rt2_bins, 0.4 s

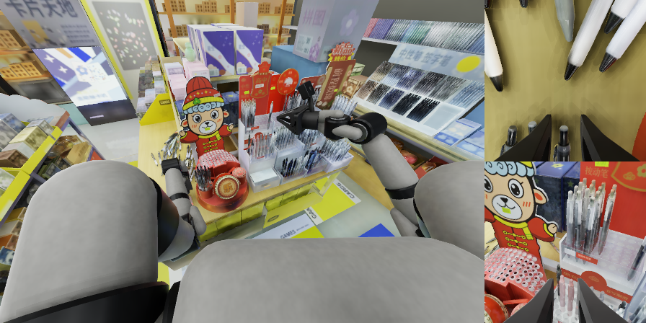R 558 -90 405, 66 69 -29, 72 -69 0, 17. L 496 335 15, 17 7 -98, 40 -92 0, 20. Base. Camera 64 63 676, 71 -3 -71, -2 -100 2

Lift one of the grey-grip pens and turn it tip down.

0 128 128 129 128 128 128 206 119 125 126 129 128 128 194 128 128 128
